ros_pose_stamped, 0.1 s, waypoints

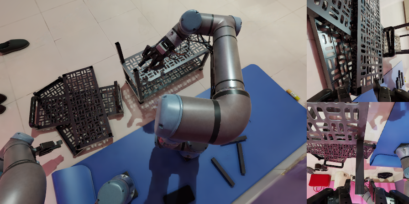R 415 -166 368, -2 87 -50, -100 -1 1, 39. L 369 403 123, 3 -81 -59, -9 -59 80, 48. Camera -2 24 1003, 34 -20 -92, -51 -86 0
right_pose: {position: {x: 0.4150, y: -0.1662, z: 0.3676}, orientation: {x: -0.615, y: 0.609, z: 0.360, w: 0.349}}
right_gripper: {position: 0.0391}
left_pose: {position: {x: 0.3694, y: 0.4028, z: 0.1234}, orientation: {x: 0.891, y: -0.035, z: 0.036, w: 0.450}}
left_gripper: {position: 0.0479}

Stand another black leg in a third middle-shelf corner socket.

right_pose: {position: {x: 0.4153, y: -0.1701, z: 0.3717}, orientation: {x: -0.619, y: 0.609, z: 0.353, w: 0.349}}
right_gripper: {position: 0.0396}
left_pose: {position: {x: 0.3694, y: 0.4030, z: 0.1231}, orientation: {x: 0.891, y: -0.034, z: 0.035, w: 0.451}}
left_gripper: {position: 0.0478}
